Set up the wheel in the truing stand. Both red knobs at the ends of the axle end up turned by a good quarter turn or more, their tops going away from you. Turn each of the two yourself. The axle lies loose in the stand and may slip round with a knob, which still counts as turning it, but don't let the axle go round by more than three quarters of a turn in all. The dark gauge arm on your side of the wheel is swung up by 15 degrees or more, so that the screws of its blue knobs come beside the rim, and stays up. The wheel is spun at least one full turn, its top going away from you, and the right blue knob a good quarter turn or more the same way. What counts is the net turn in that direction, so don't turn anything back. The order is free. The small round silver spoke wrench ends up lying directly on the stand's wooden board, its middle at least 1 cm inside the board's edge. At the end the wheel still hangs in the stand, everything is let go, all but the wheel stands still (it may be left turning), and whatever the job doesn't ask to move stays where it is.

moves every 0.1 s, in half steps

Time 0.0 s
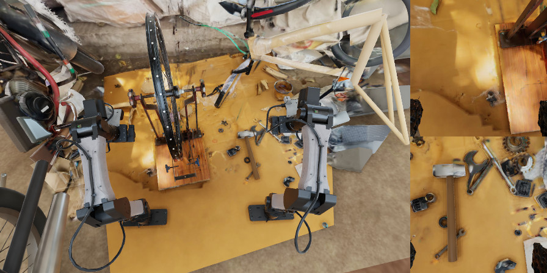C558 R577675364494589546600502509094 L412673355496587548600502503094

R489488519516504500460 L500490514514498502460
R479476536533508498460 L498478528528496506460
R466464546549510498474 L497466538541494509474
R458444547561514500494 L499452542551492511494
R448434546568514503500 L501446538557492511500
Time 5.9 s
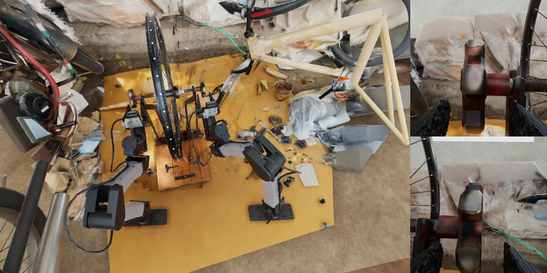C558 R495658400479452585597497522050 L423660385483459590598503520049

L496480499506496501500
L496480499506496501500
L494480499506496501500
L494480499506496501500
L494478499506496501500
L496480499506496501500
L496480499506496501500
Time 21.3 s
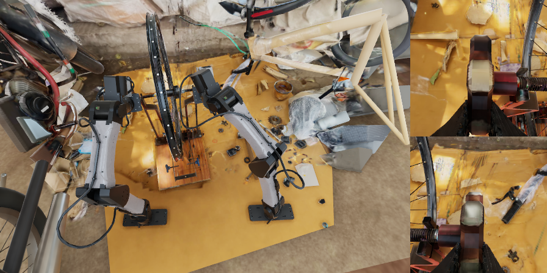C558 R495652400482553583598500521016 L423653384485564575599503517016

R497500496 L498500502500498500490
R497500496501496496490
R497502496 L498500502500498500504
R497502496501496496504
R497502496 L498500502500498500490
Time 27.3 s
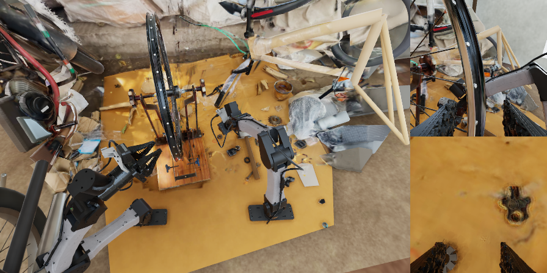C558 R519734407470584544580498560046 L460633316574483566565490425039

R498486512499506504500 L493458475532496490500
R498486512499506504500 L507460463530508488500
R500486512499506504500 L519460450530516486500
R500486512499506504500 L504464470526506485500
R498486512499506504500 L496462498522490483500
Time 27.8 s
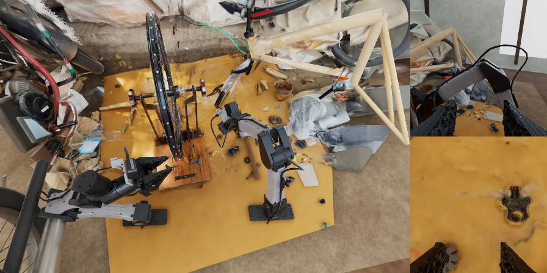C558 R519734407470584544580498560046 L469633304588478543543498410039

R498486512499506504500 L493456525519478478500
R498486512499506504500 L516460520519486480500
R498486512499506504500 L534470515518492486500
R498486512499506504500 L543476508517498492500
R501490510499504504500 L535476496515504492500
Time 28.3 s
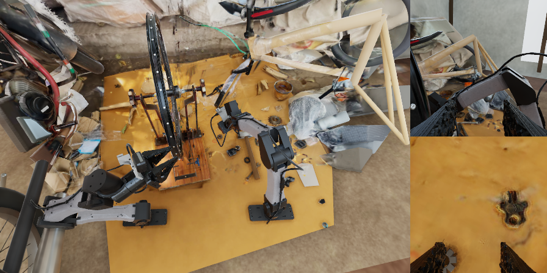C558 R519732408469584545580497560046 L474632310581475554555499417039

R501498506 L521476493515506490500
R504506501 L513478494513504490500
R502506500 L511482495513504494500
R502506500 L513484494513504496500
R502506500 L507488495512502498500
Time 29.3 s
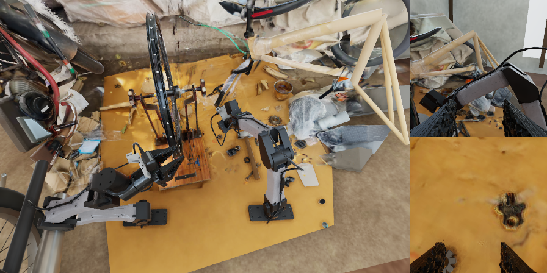C558 R519731408469584545580497560046 L478633312581478554556500417039

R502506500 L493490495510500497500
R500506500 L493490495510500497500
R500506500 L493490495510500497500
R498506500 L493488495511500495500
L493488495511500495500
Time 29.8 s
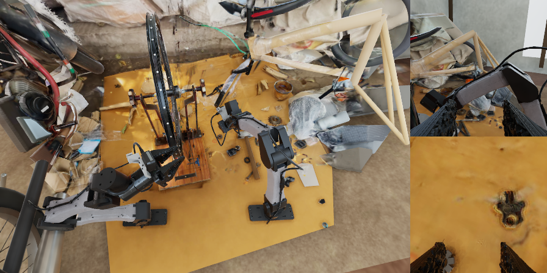C558 R519732408470584545581498559046 L478633312581478554556501417039

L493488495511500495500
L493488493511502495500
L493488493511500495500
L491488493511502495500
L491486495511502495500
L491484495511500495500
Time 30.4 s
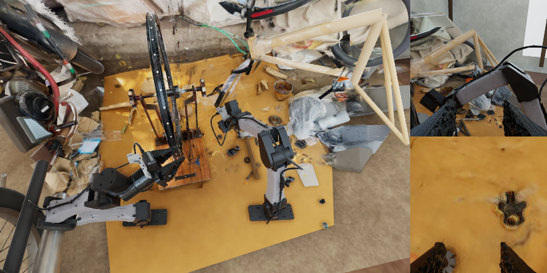C558 R519732408469584544581499559046 L478634312581478554556501417039

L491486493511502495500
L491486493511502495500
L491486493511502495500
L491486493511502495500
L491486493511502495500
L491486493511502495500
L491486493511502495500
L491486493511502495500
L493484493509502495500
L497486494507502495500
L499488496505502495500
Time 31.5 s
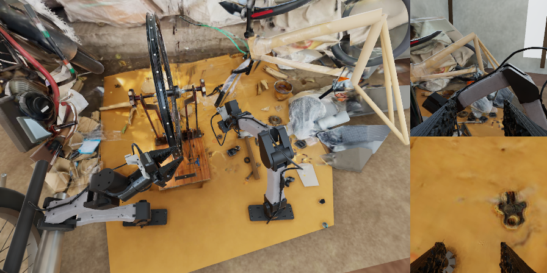C558 R519732408469584544581499559046 L477633311581476554556503417039

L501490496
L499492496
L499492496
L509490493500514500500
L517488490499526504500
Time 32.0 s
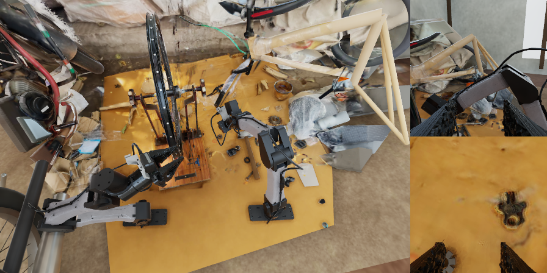C558 R519732408469584544581499559046 L477633312581475553555504417039

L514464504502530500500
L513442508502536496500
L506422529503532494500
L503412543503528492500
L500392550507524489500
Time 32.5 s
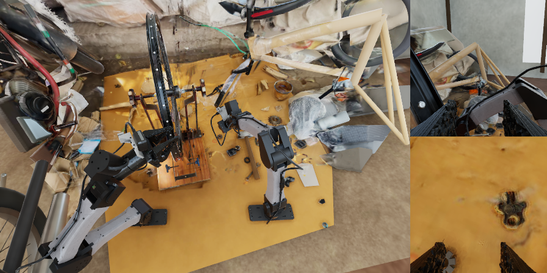C558 R519732408469584544581499559046 L473621323582471550554507416039

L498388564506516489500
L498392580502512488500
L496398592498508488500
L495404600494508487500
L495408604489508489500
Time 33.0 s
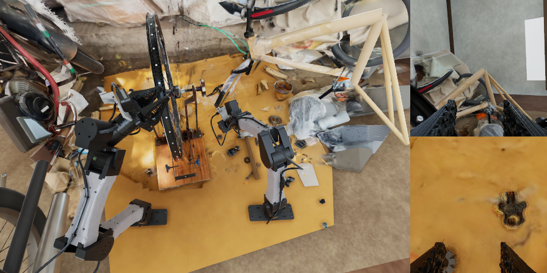C558 R519732408469584544581499559046 L470596340579460547555511417039

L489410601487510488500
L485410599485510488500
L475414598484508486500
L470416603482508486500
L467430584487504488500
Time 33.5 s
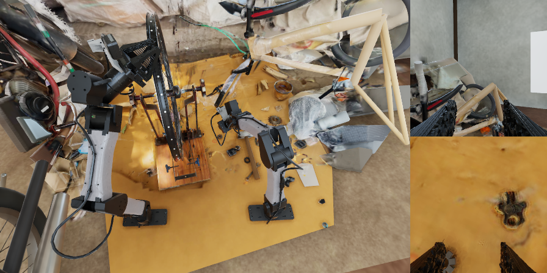C558 R519732408469584544581499559046 L466579361577457547554505416039

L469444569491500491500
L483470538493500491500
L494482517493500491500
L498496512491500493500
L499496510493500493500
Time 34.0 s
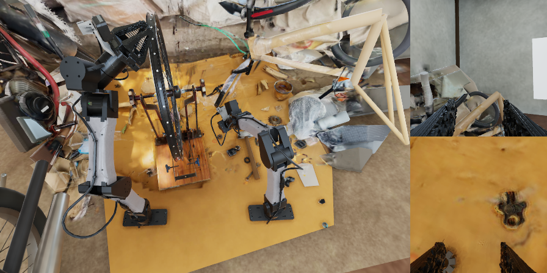C558 R519732408469584544581499559046 L462571367575453546555506417039

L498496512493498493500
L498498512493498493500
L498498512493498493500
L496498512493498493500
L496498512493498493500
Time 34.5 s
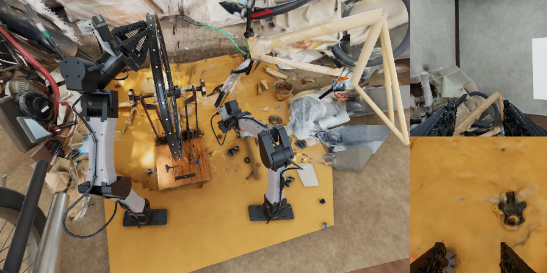C558 R519732408469584544581499559046 L462571367575453546555506417039

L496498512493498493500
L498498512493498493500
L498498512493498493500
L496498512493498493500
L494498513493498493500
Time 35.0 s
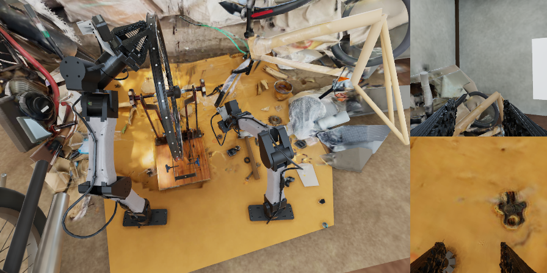C558 R519732408469584544581499559046 L462571367575453546555506417039

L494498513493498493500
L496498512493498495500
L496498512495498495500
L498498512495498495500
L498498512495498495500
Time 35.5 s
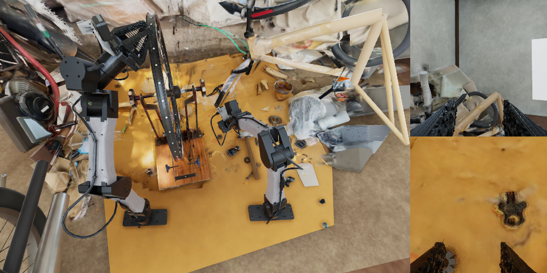C558 R519732408469584544581499559046 L462571367575453546555505416039

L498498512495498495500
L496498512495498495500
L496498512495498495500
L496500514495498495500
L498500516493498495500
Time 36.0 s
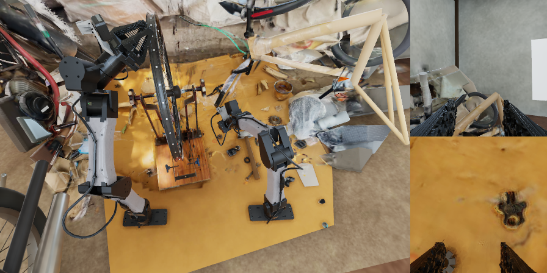C558 R519732408469584544581499559046 L462571367575453546555505416039

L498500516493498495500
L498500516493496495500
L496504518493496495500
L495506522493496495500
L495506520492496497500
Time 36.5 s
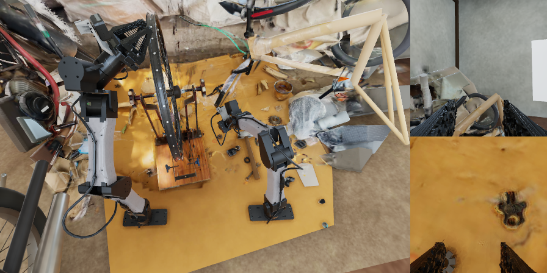C558 R519732408469584544581499559046 L462570366575452546555506417039

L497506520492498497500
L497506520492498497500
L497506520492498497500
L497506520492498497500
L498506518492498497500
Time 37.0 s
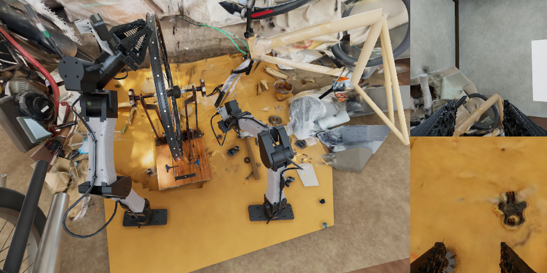C558 R519732408469584544581499559046 L462570366575452546555506417039

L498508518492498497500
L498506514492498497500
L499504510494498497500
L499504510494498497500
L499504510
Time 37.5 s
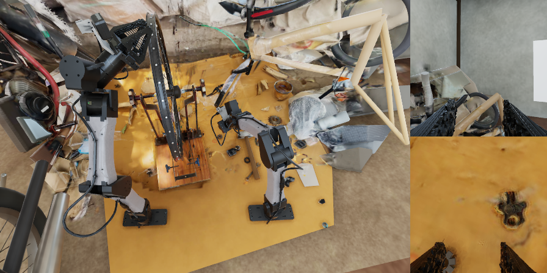C558 R519732408469584544581499559046 L461570368574452547555504417039

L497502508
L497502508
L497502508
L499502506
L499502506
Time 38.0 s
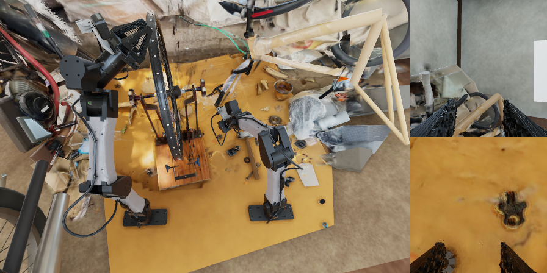C558 R519732408469584544581499559046 L461570368574452548556503417039

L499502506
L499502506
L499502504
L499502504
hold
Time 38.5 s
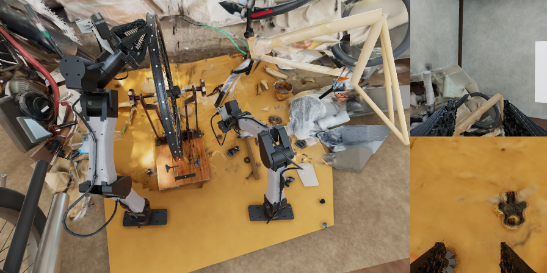C558 R519732408469584544581499559046 L461570368573452549556502417039

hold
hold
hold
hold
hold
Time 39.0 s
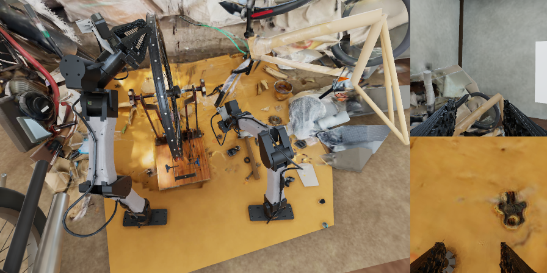C558 R519732408469584544581499559046 L461570369573452549556502417039

hold
hold
hold
hold
hold
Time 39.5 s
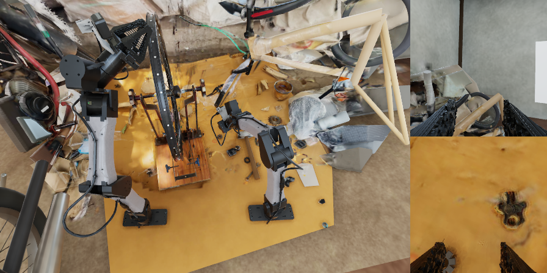C558 R519732408469584544581499559046 L461570369573452549556502417039

hold
hold
hold
hold
hold
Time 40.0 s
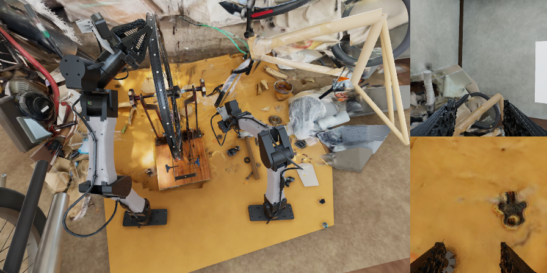C558 R519732408469584544581499559046 L461570369573452549556502417039

hold
hold
hold
hold
hold
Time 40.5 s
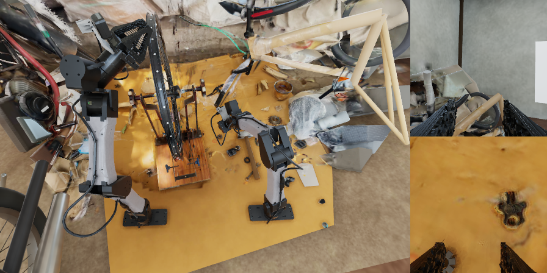C558 R519732408469584544581499559046 L461570368573452549556502417039

hold
hold
hold
hold
hold
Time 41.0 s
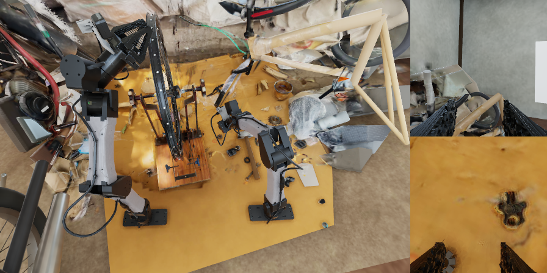C558 R519732408469584544581499559046 L461571369573453549556502417039

hold
hold
hold
hold
hold
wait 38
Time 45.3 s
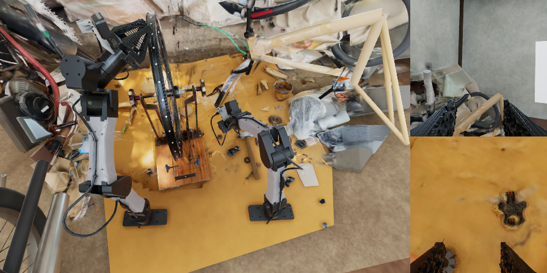C558 R519732408469584544581499559046 L461571369573453549556502417039

R492508481498498500514
R485518464494494497514
R479534441489490494508
R479540431487490494500
R478528439490490497500
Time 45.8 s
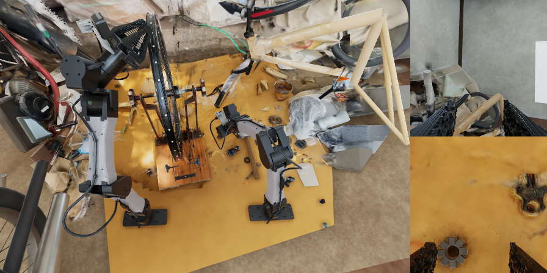C558 R518738402470587538579501561059 L461571369573453549556502417039

R483524459492494497500
R489520478494496497500
R492512485
R492522487
R490532487492498497500
R490538487492498497500
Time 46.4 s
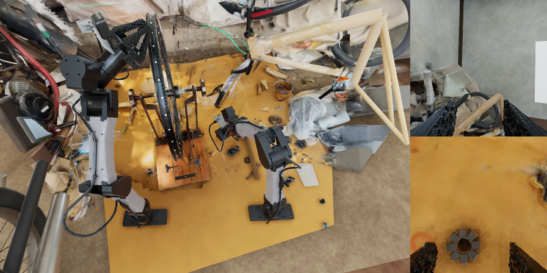C558 R517742400471589535578501562059 L461571369573453549556502417039

R489532489492498497500
R489522493
R488516496496498499500
R486518496
R486516498
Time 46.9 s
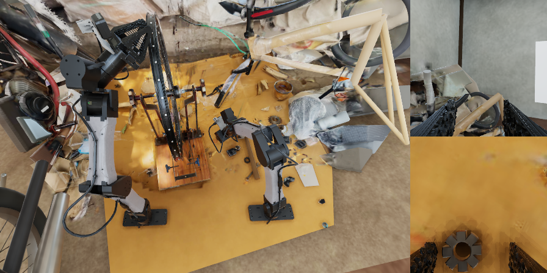C558 R517745399472590532578502562059 L461571369573453549556502417039

R489514494
R489512493
R489512493
R489512493
R489512493
R489512493
R489512493
R493512493
R495512493
R499512492
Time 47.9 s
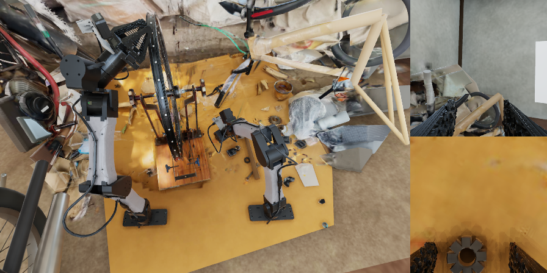C558 R516745400471590533578502563059 L461571369573453549556502417039

R501512492
R501510492
R501512490
R501510490496500499461 L504512486496498501500
R501510490496500499461 L510524473492496503500
R501510490494500499479 L515534447489494505500
R505508491494500497494 L515530419493490507500
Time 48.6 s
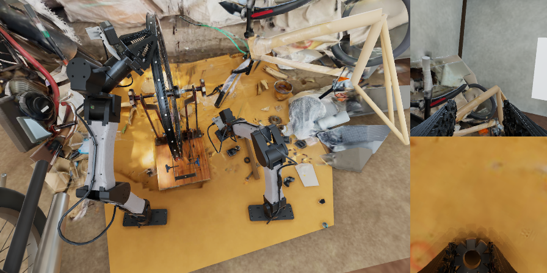C558 R515745400471590533578502563028 L464577367574458553556494417039

R505508491494500497494 L511524401499488510500
R506508489494500497494 L509522398502488512500
R506508489494500497504 L506520424503488510500
R509496481494502497500 L508530439501490510500
R511484475493502495500 L509540447498490512500
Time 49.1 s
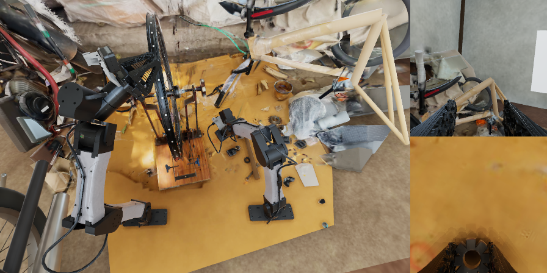C558 R515745400471590533578502563028 L467581348575462555558496418039

R512482473493502495500 L507536459497492510500
R509456459491502493500 L504534450501492510500
R509428447487502490500 L501536444503492510500
R511428449489502493500 L500532456503492508500
R497404461494496499500 L495528461505492509500
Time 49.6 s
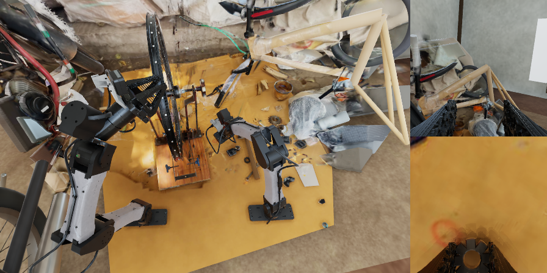C558 R514744393474593525577504564028 L470589338576468556558496419039

R487386476503492506500 L494528469505490507500
R474374481505488511500 L498536469503490508500
R463378475510474515500 L499542460503490510500
R459390471514462518500 L494544453505488511500
R465414459516452518500 L491540446507488507500
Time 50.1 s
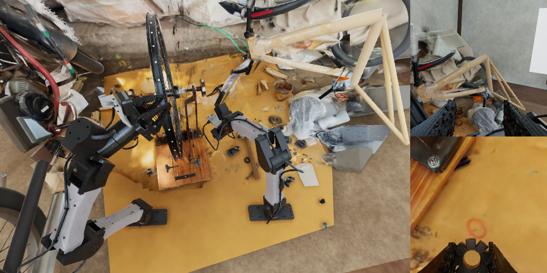C558 R508731391466591523569507572028 L472599329578474557559498419039

R470430454516444518500 L489534448510488503500
R475444442512440516500 L488518452512490498500
R478456433508438513500 L487508460515492492500
R481462427506436513500 L487514476513490492500
R482462423506436513500 L484514484513490490500
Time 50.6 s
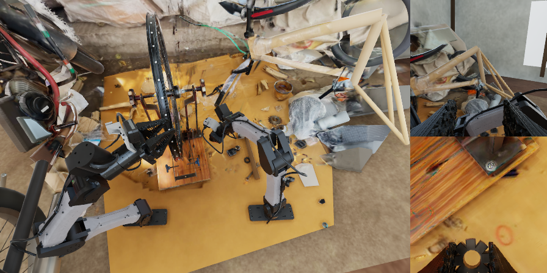C558 R503729385455588514546509588028 L474608319580475554556500417039

R482458421506436515500 L481508488514488488500
R480456423508436517500 L479504487512490485500
R480456425508436517500 L482506486512492485500
R479458427508438517500 L479506487512492485500
R471464446516444518500 L481508488510492485500
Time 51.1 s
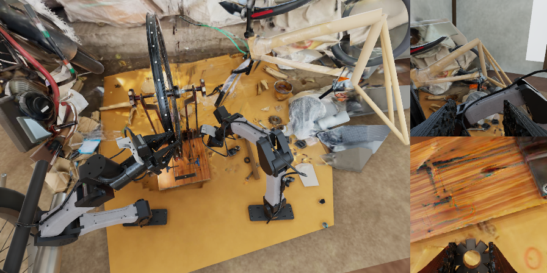C558 R498728375448585499513509599028 L476620316580477556557501418039

R460468469521452521500 L481506488510492485500
R456494482522466515500 L481508488510494485500
R454520494519478511500 L481508491508492485500
R456542494513486508500 L485510488508496485500
R462554495507492505500 L490508485508500487500
